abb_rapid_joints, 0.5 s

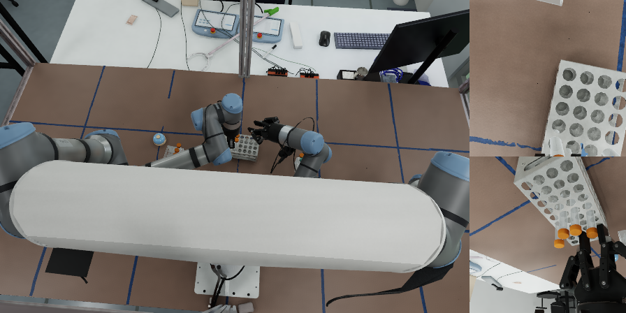R joints 34 -64 103 -33 94 203, 504 -63 271, 49 68 -55, -82 58 0, 36. L joints -36 -146 -82 -81 -114 -159, 492 34 130, -2 3 -100, 99 10 -2, 29. Camera -151 -27 1394, 42 3 -91, 7 -100 0
T_ROB_R: MoveAbsJ [34.4,-64.4,103.1,-32.7,93.9,203.0], vmax, fine, tool0;
T_ROB_R: g_MoveTo 36.1;
T_ROB_L: MoveAbsJ [-35.7,-146.0,-81.9,-81.1,-114.4,-159.2], vmax, fine, tool0;
T_ROB_L: g_MoveTo 28.6;

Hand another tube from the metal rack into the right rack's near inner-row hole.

T_ROB_L: MoveAbsJ [-35.9,-146.1,-82.2,-80.6,-114.6,-159.5], vmax, fine, tool0;
T_ROB_L: g_MoveTo 0.0;
